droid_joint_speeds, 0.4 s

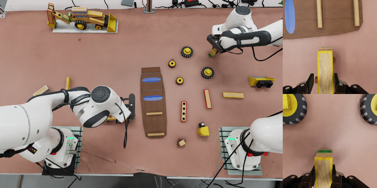R joints -16 30 24 -117 -22 143 -105, 592 -444 51, 1 0 -100, 80 60 0, 32. L joints -34 -14 -38 -160 -25 153 39, 143 154 128, 0 -11 -99, -100 -1 0, 44. Camera -49 27 1057, 31 3 -95, 0 -100 -3

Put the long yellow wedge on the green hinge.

[-0.01, -0.04, 0.01, 0.01, 0.01, -0.02, -0.01, 1.00, 0.01, -0.20, 0.03, 0.04, 0.10, -0.36, -0.06, 0.51]
